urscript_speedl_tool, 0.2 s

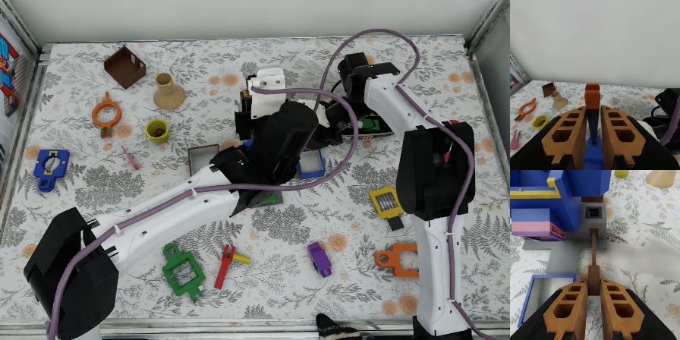R 98 811 448, -70 70 -12, -16 1 99, 12. L -1 599 428, -16 25 95, 99 3 16, 14. Camera 845, -1 91 42, 100 1 0

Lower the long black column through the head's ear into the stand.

speedl(in_tool([0.000, 0.000, 0.000, 0.00, 0.00, 0.00]), a=5) # right
rq_move(255) # right
speedl(in_tool([-0.007, -0.001, 0.002, 0.00, 0.00, 0.00]), a=5) # left
rq_move(255) # left
